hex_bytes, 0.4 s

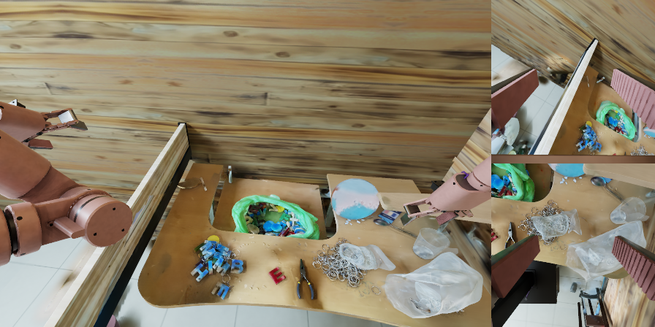R 443 479 377, 1 96 27, 100 -1 0, 81. L -410 281 466, 0 62 79, 88 -37 29, 81. Base. Camera 743, 0 61 79, 100 0 0

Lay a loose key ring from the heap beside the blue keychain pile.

8008008008008008000008008008008008008000008F57CF820
